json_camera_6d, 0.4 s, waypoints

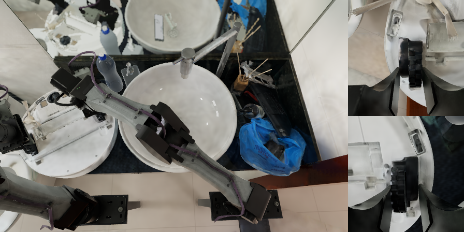R -282 -26 779, -25 -3 97, 89 -41 21, 37. L -512 94 716, -20 10 97, 88 -42 23, 34. Camera 811, 2 -37 -93
{"right": {"position": [-0.282, -0.026, 0.779], "rotation": [-0.386, -0.913, -0.130, 0.889, -0.406, 0.213], "gripper": 0.037}, "left": {"position": [-0.512, 0.094, 0.716], "rotation": [-0.427, -0.904, 0.002, 0.881, -0.415, 0.225], "gripper": 0.034}}

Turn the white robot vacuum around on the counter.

{"right": {"position": [-0.253, 0.020, 0.752], "rotation": [-0.072, -0.990, 0.119, 0.987, -0.053, 0.153], "gripper": 0.000}, "left": {"position": [-0.517, 0.043, 0.735], "rotation": [-0.066, -0.998, 0.022, 0.997, -0.065, 0.042], "gripper": 0.000}}
